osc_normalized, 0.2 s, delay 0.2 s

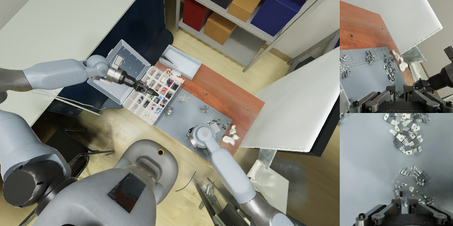R 380 -113 37, 1 1 -100, -45 -89 -1, 10. L 435 172 198, 22 -91 -36, -45 -42 79, 13. Camera 297 -17 896, 14 11 -98, 58 -82 -1

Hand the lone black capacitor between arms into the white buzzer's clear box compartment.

[0.018, 0.003, -0.024, 0.000, 0.000, 0.000, 0.83, 0.000, 0.000, 0.000, 0.000, 0.000, 0.000, 0.77]
